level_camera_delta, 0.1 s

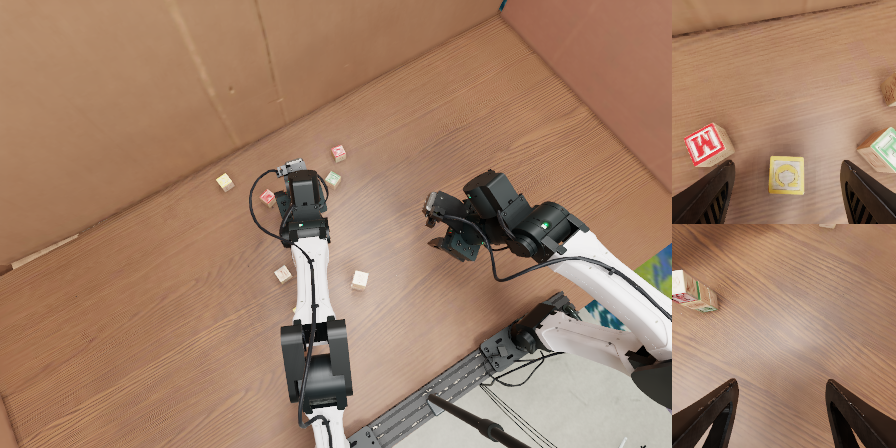R 212 776 228, -45 87 20, 40 0 92, 56. L -91 881 362, -21 72 66, 95 -1 31, 64. Camera 958, 0 95 30, 100 0 0

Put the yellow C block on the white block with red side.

R500500500500500500499 L501513500500501500501
